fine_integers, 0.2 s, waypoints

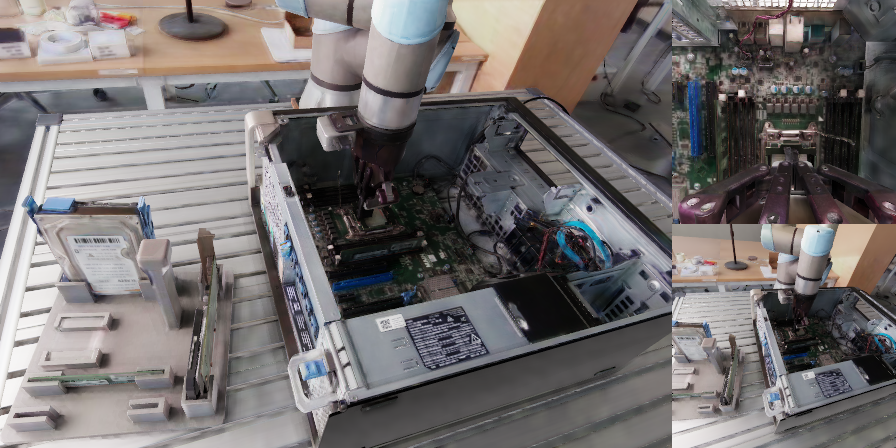R 335 -62 53, -1 0 -100, -100 1 1, 1. Camera 740 -303 492, -63 30 -72, 31 94 12
33529,-6182,5325,22093,-22215,-153,53

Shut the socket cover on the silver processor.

33530,-6310,4942,22066,-22246,-135,0
